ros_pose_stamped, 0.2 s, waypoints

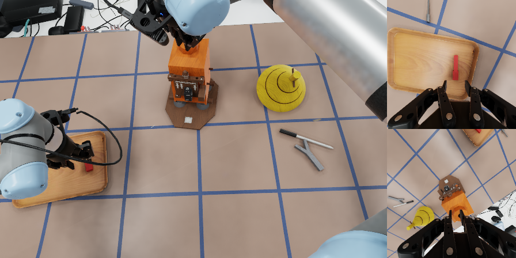R 628 18 323, 19 -6 -98, 62 78 8, 25. L 408 367 70, -2 0 -100, 32 -95 -1, 52. Camera 166 -19 798, 42 4 -91, -3 -100 -5
right_pose: {position: {x: 0.6284, y: 0.0178, z: 0.3229}, orientation: {x: 0.334, y: 0.937, z: 0.005, w: 0.102}}
right_gripper: {position: 0.0245}
left_pose: {position: {x: 0.4081, y: 0.3669, z: 0.0701}, orientation: {x: -0.987, y: -0.163, z: 0.008, w: 0.002}}
left_gripper: {position: 0.0524}

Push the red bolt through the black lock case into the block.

right_pose: {position: {x: 0.6467, y: 0.0158, z: 0.3234}, orientation: {x: 0.241, y: 0.969, z: -0.006, w: 0.060}}
right_gripper: {position: 0.0244}
left_pose: {position: {x: 0.4083, y: 0.3666, z: 0.0702}, orientation: {x: -0.986, y: -0.164, z: 0.008, w: 0.002}}
